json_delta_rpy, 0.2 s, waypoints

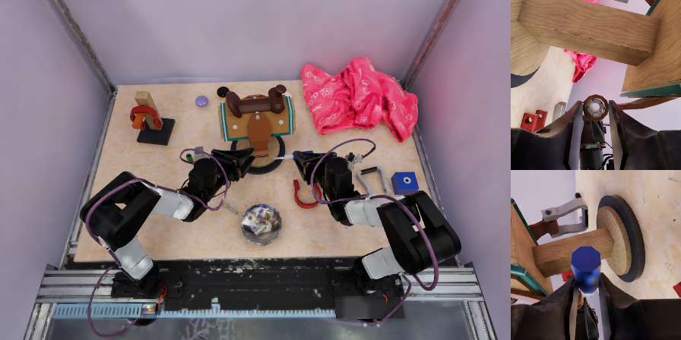R 354 -137 111, 90 29 -33, -33 -6 -94, 22. L 353 17 129, 85 -49 -20, 25 5 97, 25. Camera -161 -26 951, 49 2 -87, 0 -100 -3

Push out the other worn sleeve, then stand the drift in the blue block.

{"right": {"position": {"x": 5.8, "y": 3.9, "z": 24.5}, "rotation": {"roll": 2.2, "pitch": -4.4, "yaw": -0.2}, "grip": 0.09}, "left": {"position": {"x": 0.0, "y": 0.0, "z": 0.2}}}
